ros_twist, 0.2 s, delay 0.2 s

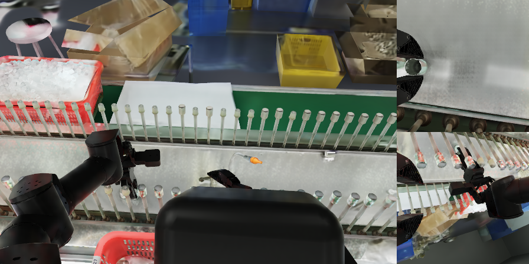R 381 23 390, 72 60 -35, 52 -12 85, 44. L 523 291 91, 1 -9 -100, -99 -14 0, 25. Camera -48 37 1063, 67 3 -75, 5 -100 0

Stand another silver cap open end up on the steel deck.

right_twist: {linear: {x: 0.000, y: 0.000, z: 0.000}, angular: {x: 0.00, y: 0.00, z: 0.00}}
right_gripper: {position: 0.044}
left_twist: {linear: {x: 0.003, y: 0.000, z: 0.005}, angular: {x: 0.00, y: 0.00, z: 0.00}}
left_gripper: {position: 0.015}
